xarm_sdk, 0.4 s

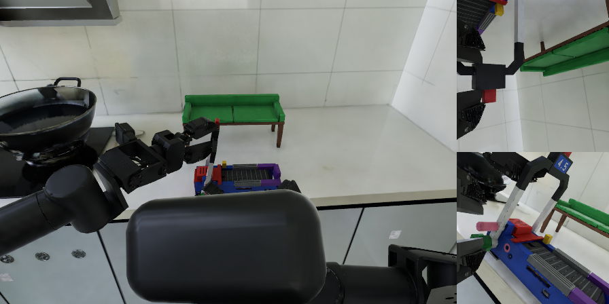R 475 14 71, 88 42 -25, -2 -48 -88, 32. L 560 12 194, 67 -73 -13, -1 -18 98, 36. Camera -67 20 562, 83 -7 -55, -8 -100 0
right.set_servo_cartesian([475.4, 14.0, 71.5, -105.8, -24.2, -58.0])
right.set_gripper_position(334)
left.set_servo_cartesian([559.6, 12.0, 194.5, 97.6, -7.5, 41.7])
left.set_gripper_position(367)

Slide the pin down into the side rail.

right.set_servo_cartesian([490.7, 19.8, 68.8, -105.5, -24.5, -58.1])
right.set_gripper_position(337)
left.set_servo_cartesian([559.6, 12.0, 194.5, 97.6, -7.4, 41.7])
left.set_gripper_position(0)
